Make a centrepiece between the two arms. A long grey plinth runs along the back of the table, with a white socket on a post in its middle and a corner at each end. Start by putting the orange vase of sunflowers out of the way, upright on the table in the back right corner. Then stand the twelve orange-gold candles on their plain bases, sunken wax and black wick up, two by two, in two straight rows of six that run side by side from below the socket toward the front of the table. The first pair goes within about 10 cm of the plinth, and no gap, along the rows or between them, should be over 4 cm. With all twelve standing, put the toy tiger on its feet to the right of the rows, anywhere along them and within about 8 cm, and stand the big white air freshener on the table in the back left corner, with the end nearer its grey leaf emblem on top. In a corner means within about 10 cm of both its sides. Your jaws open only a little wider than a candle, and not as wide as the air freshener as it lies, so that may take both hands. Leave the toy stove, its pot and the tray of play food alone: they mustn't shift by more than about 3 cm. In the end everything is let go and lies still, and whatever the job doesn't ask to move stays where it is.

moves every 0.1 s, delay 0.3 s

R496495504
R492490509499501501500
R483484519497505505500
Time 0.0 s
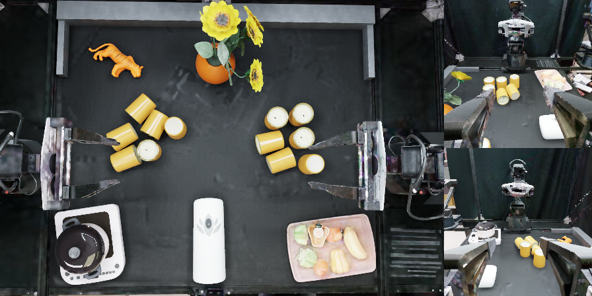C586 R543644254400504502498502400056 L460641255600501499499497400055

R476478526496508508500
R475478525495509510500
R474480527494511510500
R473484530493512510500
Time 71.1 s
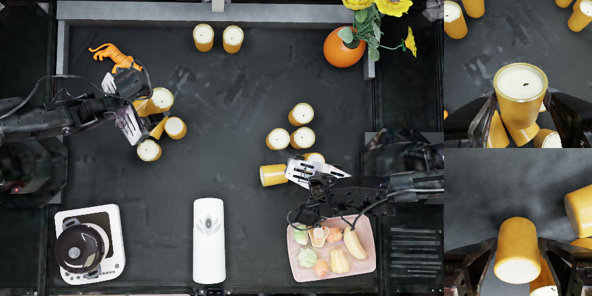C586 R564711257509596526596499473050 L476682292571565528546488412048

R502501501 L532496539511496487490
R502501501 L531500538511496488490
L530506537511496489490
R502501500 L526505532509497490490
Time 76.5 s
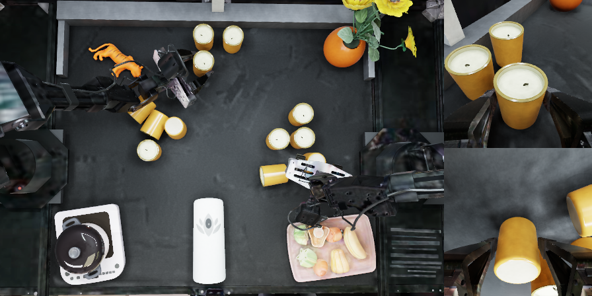C586 R564711257509596526596498473050 L497706320581533549552500414048

L501498499
L501498499
L502497499
R500489500 L502483498
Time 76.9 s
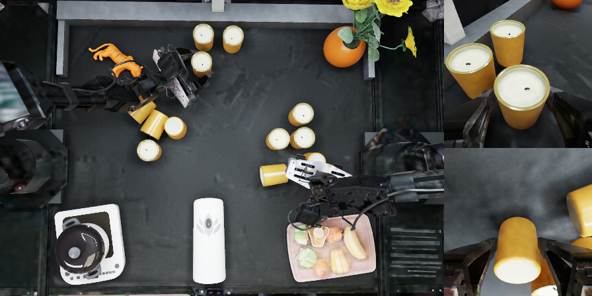C586 R564711257509596526596498473050 L497706320580534549552500415054

R500477501 L502467499
R498473500494499503490 L502453496500502501500
R494473499487499506490 L501451493500503504500
R492479500487501506490 L500461493500503505500
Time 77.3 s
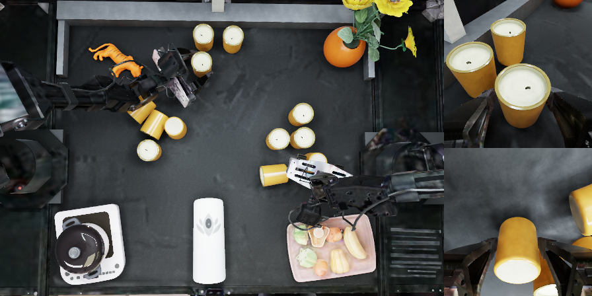C586 R566709257511596526596496472050 L497703320580535549552500415054

R494480501485502507490 L499468485498505509500
R494479501483502508490 L500470476496508513500
R495478502480502509490 L501474468495510516500
R498479503479502508490 L501480463495511517500
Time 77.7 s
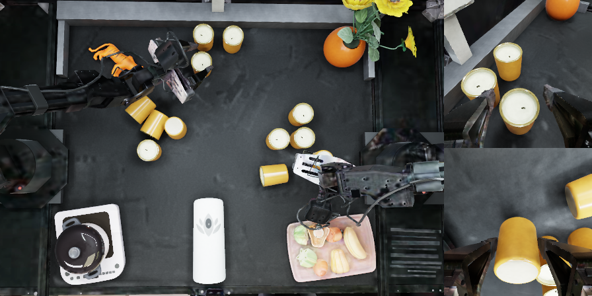C586 R566702257508599511597495475050 L496692319578542546550501414054

R500480504479503508490 L501487462495511518500
R501481506479503508490 L501489463496511517500
R504484507479502508490 L501491465496511517500
R506486509479502507490 L501492464495511517500
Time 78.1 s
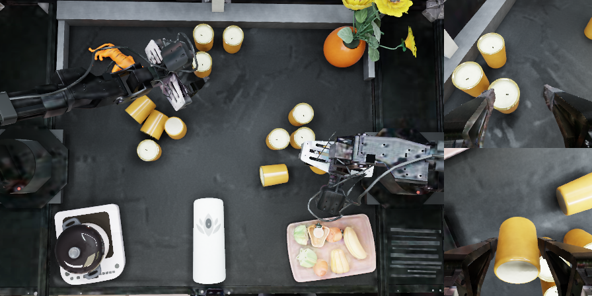C586 R567696257499599486597497476050 L495687308571562534540504409054

R507491509478503507490 L501493466496511518500
R508496509478503506490 L501494467496511518500
R508502509478503506490 L501496468497511518500
R508506508478502506490 L500501469497511519500
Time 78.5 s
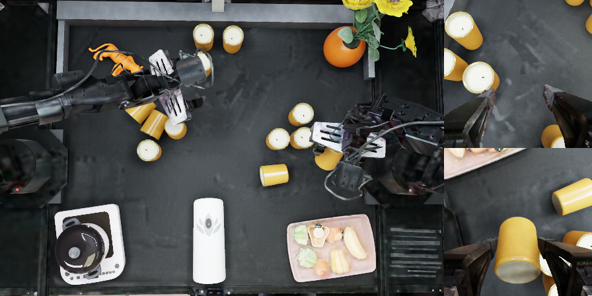C586 R569692260491592461597500476050 L494687298557579521529505404054

R507509507478502506490 L500506471497510519500
R507510506478502506490 L500508473497510520500
R506511505478502506490 L500511477497509520500
R506512505478502506490 L500513480497508520500
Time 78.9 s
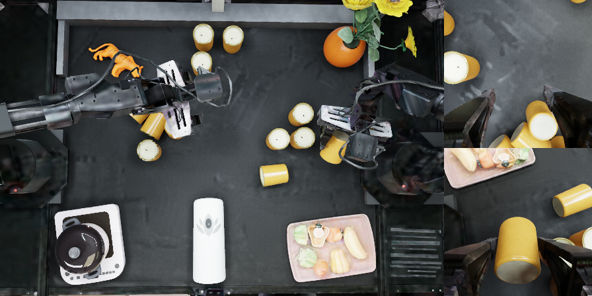C586 R573694263484578439597501475050 L493688289539591512517505402054

R504512506478501506490 L501514484497508520500
R503512507478501506490 L501516486497507521500
R502514507484501505490 L501516488498506521500
R502516508490501503490 L501516488498506520500
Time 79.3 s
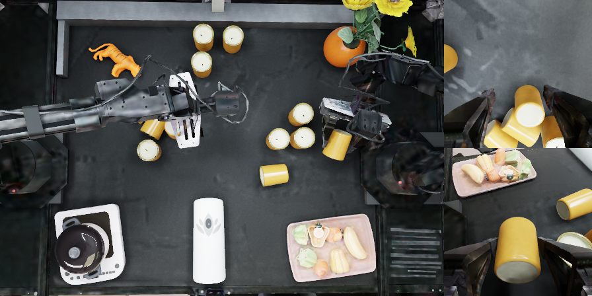C586 R576698264478557421597501474050 L492693283515599505508504400054

R500511506496501502490 L502508491498505513500
R499509505 L502507492498504511500
R499508504 L502507493499504511500
R499508504 L502508493498504512500
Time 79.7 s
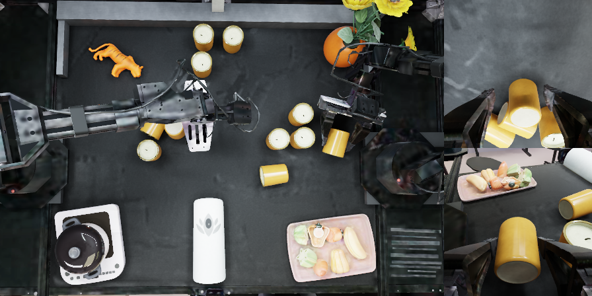C586 R577704265476544413596500473050 L491700281491600501503501400054

R499505504 L502505493499504508500
R498502504 L503502494499503504500
R498500504 L503502494500503503500
R498499503 L504503494500503503500
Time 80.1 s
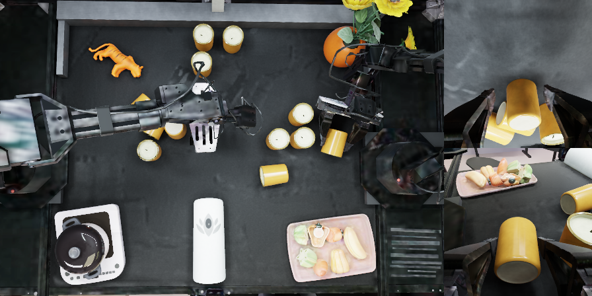C586 R577707266476543413596500473050 L491704280477597499501499400054

R499499503 L504503494499503503500
R499499504 L503503494499503503500
R498499503 L503500495500503502500
R498498503 L503497495
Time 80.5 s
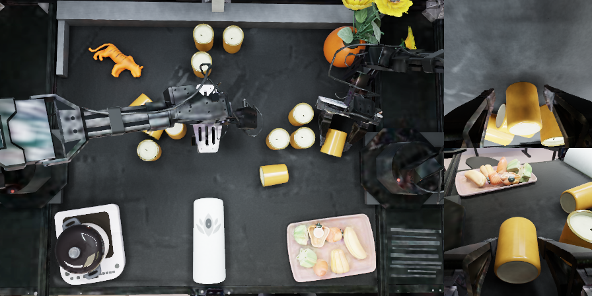C586 R577707266476543413596500473050 L491706280473596499501499400054

R499499503 L503495494
R499498503 L504495494
R499499503 L504495494
R499499503 L503495495
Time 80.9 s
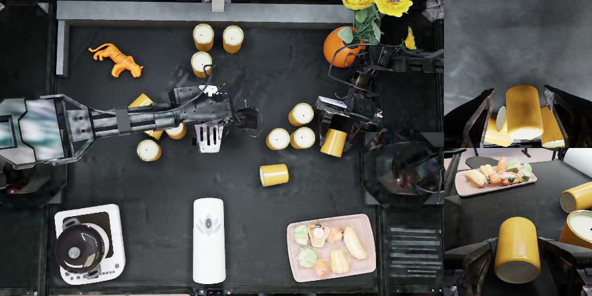C586 R577707266475543413596500473050 L491708280470595498501498400054

R499499503 L503495495
R499498503 L503495495
R499498504 L503495495
R499499503 L503495494
R499499503 L503495495
R499498503 L503495495
R499499503 L503495495
R499498504 L504495495
R499498504 L503495496
R499499503 L502497498
R499499503 L501496499
R499499503 L501496499
R499498503 L501496499
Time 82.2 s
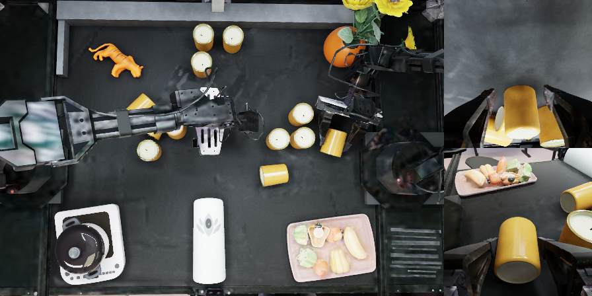C586 R577707266475543413596500473050 L491707279470595499499499400054

R499498503 L501496499
R499498503 L501496499
R499498503 L501496499
R499499503 L501497499
R499498503 L501497499
R500499501 L501497500
L501497500
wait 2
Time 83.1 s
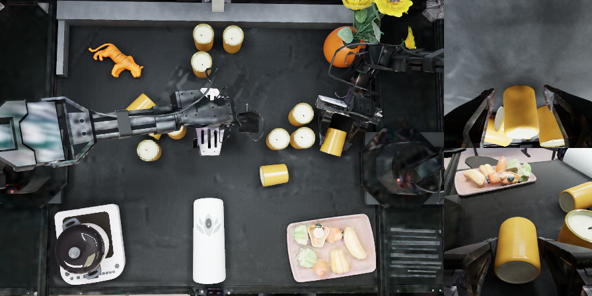C586 R576707266475544413596501473050 L491707279470595499498499400054

hold
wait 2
R500499501500500500514
R500499501500500500506
R499499501500500500505
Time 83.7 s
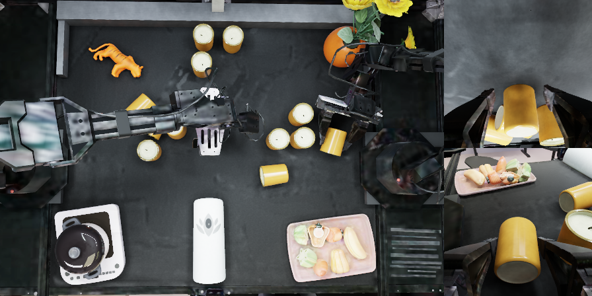C586 R576707266475544414596501473050 L491707279471596499498499400054

hold
hold
hold
R501498502509501497500 L492502500
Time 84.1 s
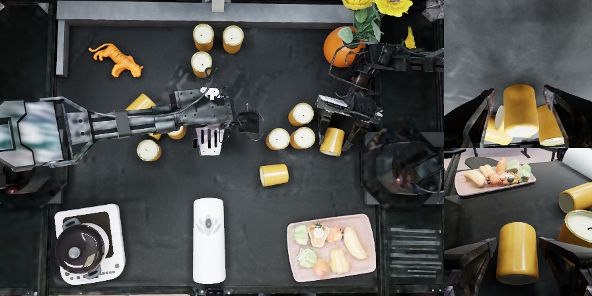C586 R576706266475543413596501473054 L491706279471596499498499400054

R504496502516500495500 L483503499
R506495500520500493500 L477505498
R507496498521500492500 L474507498
R508496497521500492500 L474508499
R508496497521500493500 L474507501
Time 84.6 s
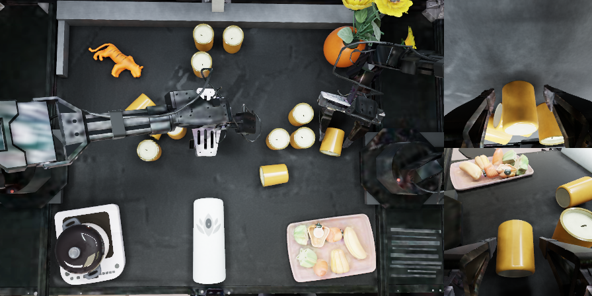C586 R577705269475557422596501471054 L488706278471596499498499400054

R508496498521500492500 L477507502
R508496499521500492500 L479507502
R508496499521500492500 L486506502
R508497499521499492500 L491506502
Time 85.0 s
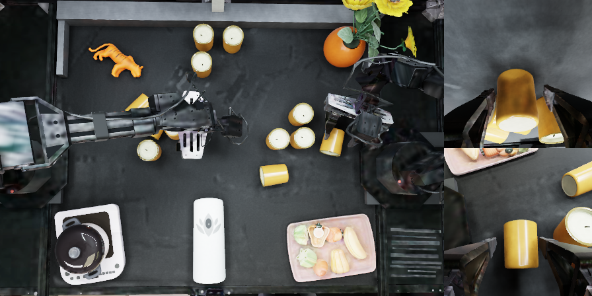C586 R579703269481578441595500470054 L480707277472596500498499400054

R507497500521499492500 L495505502
R507497500521499493500 L495505501
R508497501521499493500 L495504502
R508497501521499492500 L495504502
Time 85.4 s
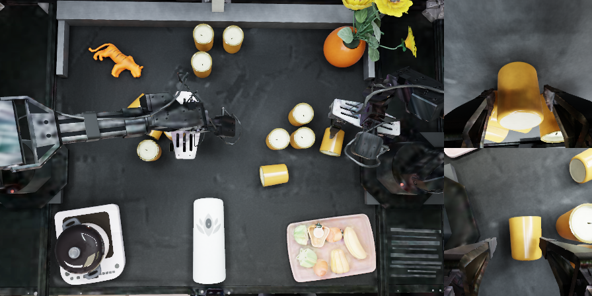C586 R581700270489592464595499468054 L478708277472596500498499400054

R504500501513499495500 L495504501
R504500501513498495500 L495505501
R506499503515500493500 L495505501
R504499500513498494500 L496504502
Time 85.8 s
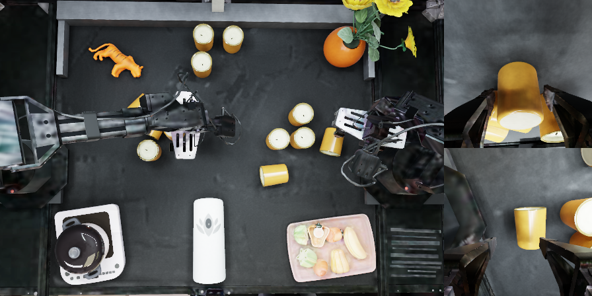C586 R583698270496599487595500469054 L478708277472596500498499400054

R504499501514498494500 L497504502
R505499502516499493500 L497504502
R503499501513498494500 L496504501
R502501501507497496500 L497504502500499501460
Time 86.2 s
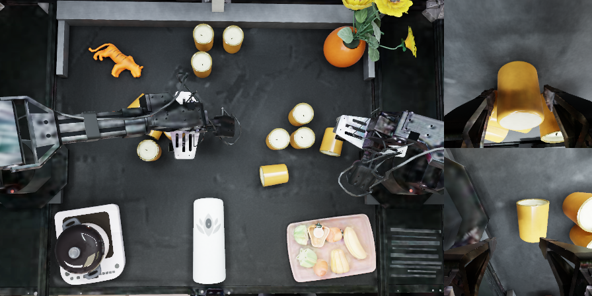C586 R585696271502600503594499466054 L478708277472596499498499400054

R502503502503499498500 L497504502500499501460
R501504501 L497504501499499501460
R501504500 L497504501499499501460
R500504499 L497504502500499501460
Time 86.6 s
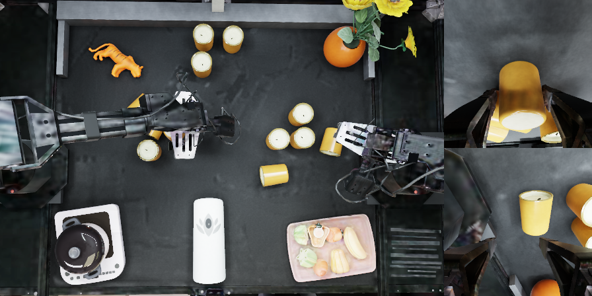C586 R586695271506599514594499467054 L478708277472596499498499400050

R500503499 L497504501
R500504499 L497504501
R500504500 L497504501
R500504500 L497503501
R500504499 L497504502
R500504500 L497504501
R499503500 L497504501
R500504500 L498503501
R500504500 L498503501
R500504500 L498503501
R500504500 L498503501
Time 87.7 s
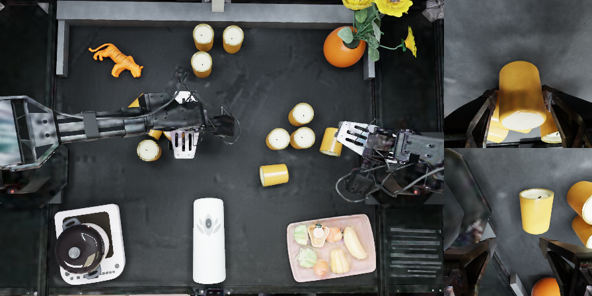C586 R586695271506599515594500466054 L477708277472596499498499400050

R500504500 L498503501
R500503499 L498503501
R500502499 L498503501
L498503501
L498503501
L498503500
R493506497500498499500 L498491501
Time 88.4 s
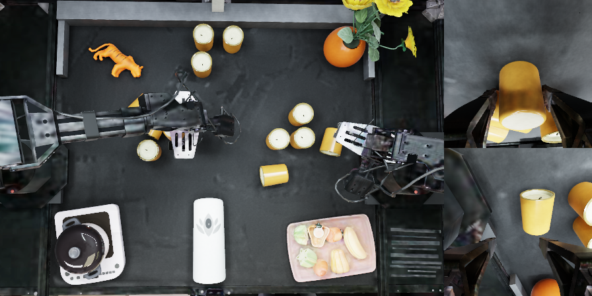C586 R586696271507599515594499467054 L477708277472596499498499400050

R485510495 L498480500
R481514494500497500500 L500473502497504495490
R479515494500496501500 L504470502494508488490
R482517496500496502500 L505473503491510483490
R484519497500496502500 L502478503490510483490
R490521498 L502479504490510483490
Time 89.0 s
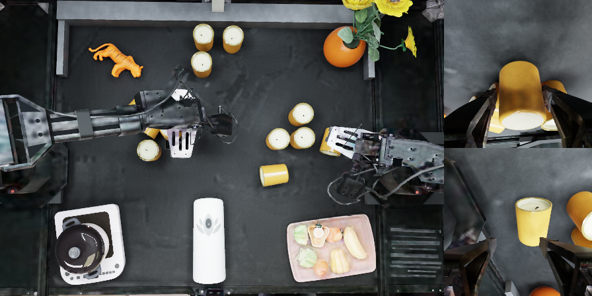C586 R582701269508599515595497470054 L476702278475597497494495400050

R496522499 L501480505490510483490
R500519500 L500481507490510482490
R500516500 L500483508490510482490
R500509500 L501484510490510482490
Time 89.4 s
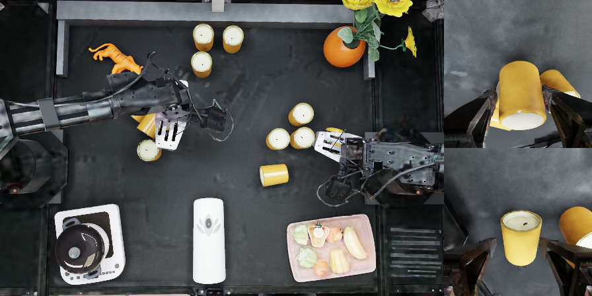C586 R578708269506599515596498473054 L476695280493599487478486403050

R500504500 L500486511490510483490
L499489513490510483490
L499492513489510483490
R500499500500500500460 L499496513489509482490
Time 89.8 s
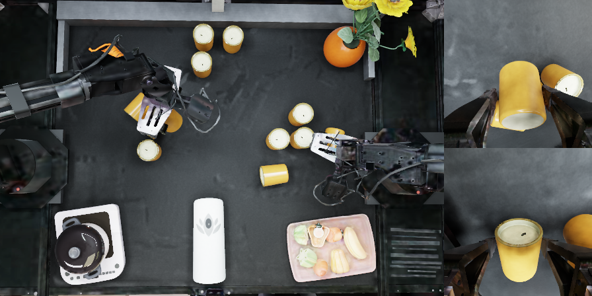C586 R578712269506599515596498473054 L475691284510596475462481410050

R500499500500500500460 L499498513489509483490
R501500500500501500460 L499502512489510483490
R500499500500500500460 L499507510488510484490
R500499500500500500460 L499511509488510484490
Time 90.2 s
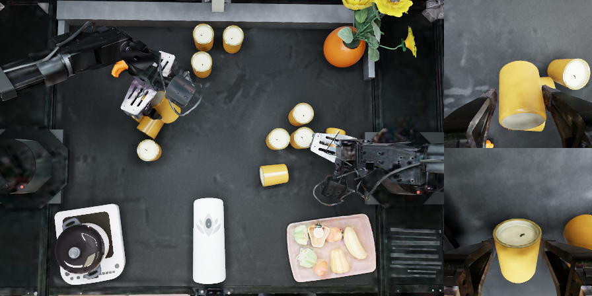C586 R578712269507599515596498473048 L473689290526589463446481418050

L499513508487510484490
L500513508487510484490
L500513508487510485490
L501512509488510484490
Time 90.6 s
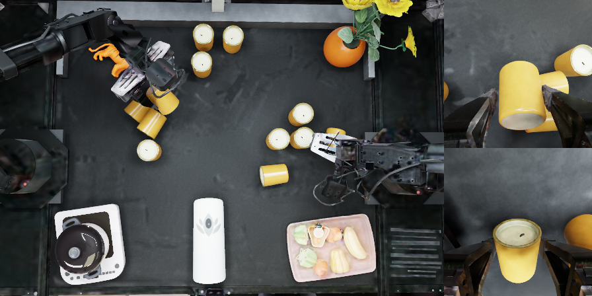C586 R578713269507599515596498473048 L472692295537577448431485429050

L502511510489510483490
L502511509489510483490
L502511508489511483490
L503512506491508487490
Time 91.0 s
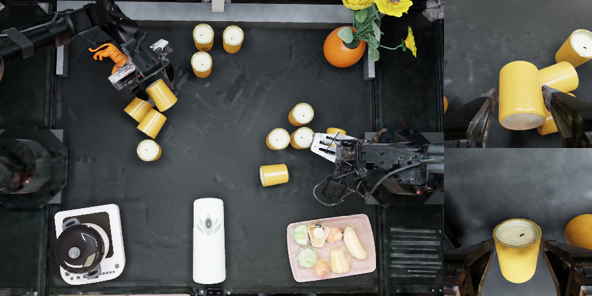C586 R578712269507599515596497473048 L470697298541562434420490441050

L503511505494505491490
L503509503496503494490
L503507503497502495490
L503506502498501496490
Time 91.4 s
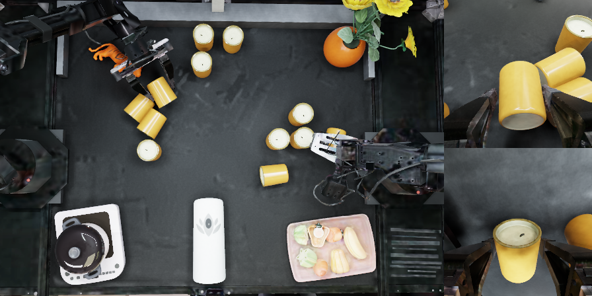C586 R578712269507599515596498473048 L469702300542549424414497450050

L503506502499500497490
L504506501
L504506502
L504503501
